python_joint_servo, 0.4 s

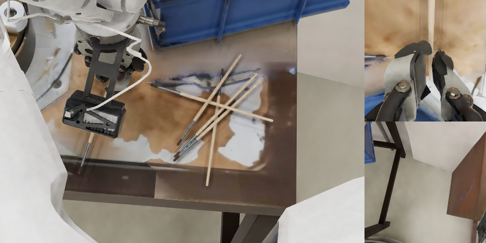R joints -67 -41 79 -135 -50 30 75, 455 -237 298, 81 13 -57, 17 -99 1, 120. L joints -22 -59 63 -90 134 -16 29, 402 276 28, 1 0 -100, 19 98 0, 2. Camera -16 200 845, 40 -3 -92, 7 -100 6
right.servo_j([-1.165, -0.719, 1.385, -2.364, -0.878, 0.531, 1.314])
right.gripper.move(0.120)
left.servo_j([-0.389, -1.038, 1.098, -1.572, 2.331, -0.272, 0.514])
left.gripper.move(0.002)

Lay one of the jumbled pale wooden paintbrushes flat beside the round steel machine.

left.servo_j([-0.358, -0.997, 1.059, -1.546, 2.192, -0.382, 0.495])
left.gripper.move(0.000)
